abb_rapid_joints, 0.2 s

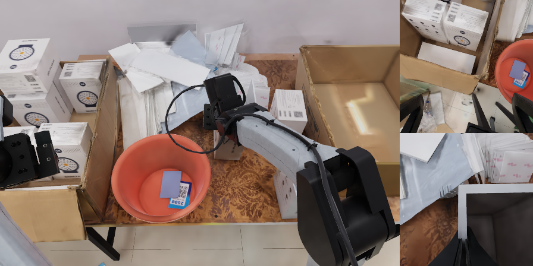R joints 23 108 80 -19 15 20, 483 -12 150, 71 3 -71, -2 -100 -6, 5. L joints 47 78 103 -88 14 25, 211 342 339, 48 17 -86, 34 -94 0, 98. Camera -9 51 720, 60 -1 -80, -1 -100 0
T_ROB_R: MoveAbsJ [23.0,107.6,80.2,-19.5,14.5,19.7], vmax, fine, tool0;
T_ROB_R: g_MoveTo 4.6;
T_ROB_L: MoveAbsJ [47.5,77.9,103.4,-88.1,13.6,24.6], vmax, fine, tool0;
T_ROB_L: g_MoveTo 98.2;

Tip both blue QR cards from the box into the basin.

T_ROB_R: MoveAbsJ [23.1,107.7,79.5,-25.2,15.3,19.1], vmax, fine, tool0;
T_ROB_R: g_MoveTo 0.0;
